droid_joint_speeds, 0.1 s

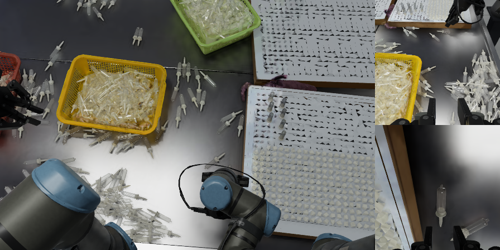R joints -25 -86 -142 -39 62 247, 378 -95 74, 43 -14 -89, 8 99 -12, 27. L joints -38 -95 -90 -123 63 150, 420 422 319, 0 -72 -69, -100 0 1, 29. Camera -24 -5 1273, 43 3 -90, 8 -100 0

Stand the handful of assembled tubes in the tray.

[-0.03, -0.38, -0.15, 0.55, 0.00, -0.04, 0.70, 0.00, 0.00, 0.00, 0.00, 0.00, 0.00, 0.66]
